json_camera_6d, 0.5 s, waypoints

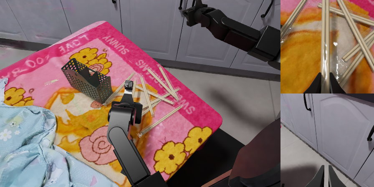R 205 -372 973, -50 -44 75, 84 -44 31, 5. L -38 55 785, 9 -8 99, 99 11 -8, 9. Camera 739, 0 -57 -82
{"right": {"position": [0.205, -0.372, 0.973], "rotation": [-0.197, -0.783, -0.590, 0.844, -0.442, 0.305], "gripper": 0.005}, "left": {"position": [-0.038, 0.055, 0.785], "rotation": [0.106, -0.990, -0.093, 0.990, 0.114, -0.081], "gripper": 0.009}}

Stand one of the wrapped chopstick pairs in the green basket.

{"right": {"position": [0.205, -0.372, 0.974], "rotation": [-0.197, -0.783, -0.590, 0.844, -0.441, 0.305], "gripper": 0.005}, "left": {"position": [-0.112, -0.036, 0.743], "rotation": [0.582, -0.803, 0.129, 0.812, 0.581, -0.048], "gripper": 0.005}}
